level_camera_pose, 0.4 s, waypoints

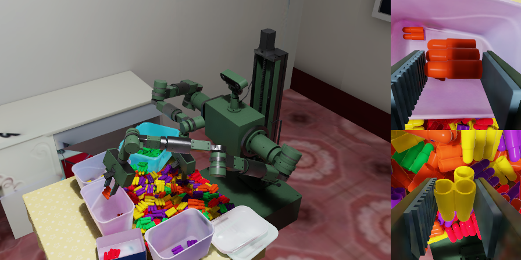R -60 1190 1372, -5 99 9, -47 -10 88, 28. L -348 1105 1194, -40 91 -5, -61 -23 76, 43. Base. Camera 1306, 0 56 83, 100 0 0
R485797593495599509453490588028 L413776548460591495439477576043 B500500500

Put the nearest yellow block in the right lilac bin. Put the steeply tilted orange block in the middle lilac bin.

R485793593495599509453490588014 L413776548460591495439477576029
